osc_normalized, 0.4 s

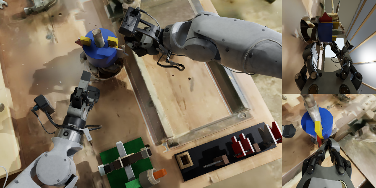R 610 -37 103, 48 67 -57, 82 -58 0, 0. L 521 101 113, 86 -51 -7, 6 -4 100, 76. Camera 223 42 798, 30 -9 -95, -29 -96 0

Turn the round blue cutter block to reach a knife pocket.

[-0.237, 0.164, -0.011, 0.008, 0.007, -0.115, 1.00, 0.000, 0.000, 0.000, 0.000, 0.000, 0.000, -0.26]
